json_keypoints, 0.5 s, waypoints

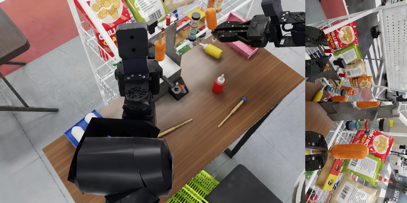R 511 -238 149, 84 30 -46, 42 -89 17, 8. L 518 69 308, 74 -56 -37, -60 -80 0, 24. Camera 178 310 774, 38 -31 -87, -65 -76 -1
{"right": {"points": [410.8, -274.0, 203.9, 505.1, -225.2, 146.3, 516.9, -250.2, 151.2]}, "left": {"points": [429.0, 136.1, 352.3, 504.7, 51.6, 307.6, 531.0, 86.5, 307.6]}}

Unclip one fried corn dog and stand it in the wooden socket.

{"right": {"points": [534.8, -246.3, 170.1, 628.6, -189.8, 120.1, 637.5, -207.7, 120.4]}, "left": {"points": [429.1, 135.9, 352.3, 504.6, 51.2, 307.6, 531.3, 86.6, 307.6]}}
